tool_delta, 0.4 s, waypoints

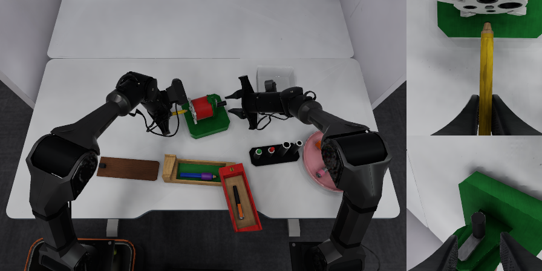R 89 782 461, -65 66 37, 23 64 -73, 37. L -119 778 416, 13 98 17, 31 12 -94, 10. Camera 876, 0 91 41, 100 0 0

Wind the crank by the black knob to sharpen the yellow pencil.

R500500503500500500501 L502500501500501500490
